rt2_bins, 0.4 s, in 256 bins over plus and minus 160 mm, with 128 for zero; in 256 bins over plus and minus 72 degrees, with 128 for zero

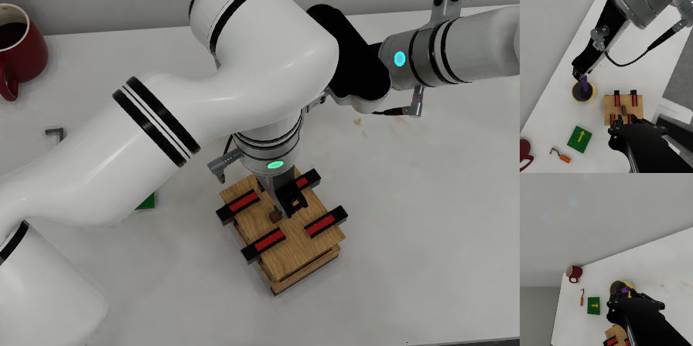R 490 -63 154, 39 51 -77, -8 -81 -58, 31. L 347 -4 153, 4 -5 -100, -89 -46 -1, 26. Camera 101 35 795, 39 -4 -92, -9 -100 0

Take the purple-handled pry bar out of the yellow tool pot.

0 129 127 128 128 128 128 133 129 127 128 128 129 127 150
